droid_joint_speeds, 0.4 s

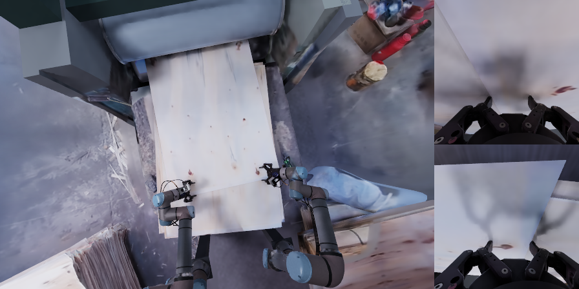R joints 68 -66 99 -109 -52 -115, 623 -264 114, 6 65 -76, -100 4 -5, 88. L joints 85 -62 98 -127 -130 93, 617 234 115, -4 -64 -77, 99 -12 5, 88. Camera 778 36 1390, 10 -2 -99, -21 -98 0

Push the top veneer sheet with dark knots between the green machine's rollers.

[0.03, 0.08, -0.11, 0.01, 0.01, 0.03, 0.00, 0.00, 0.07, -0.10, 0.02, 0.00, -0.02, 0.00]
